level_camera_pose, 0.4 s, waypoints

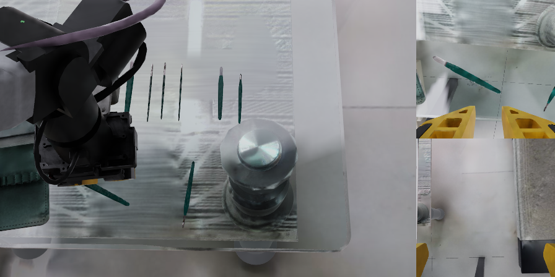R 368 391 272, 2 87 49, 100 1 -6, 94. L -153 632 276, 2 100 3, 100 -3 8, 20. Camera 696, -5 89 45, 100 6 0
R592598318502587549600501494094 L462658319502600503600497508020

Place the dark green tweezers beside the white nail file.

L458664320501600500554499584022
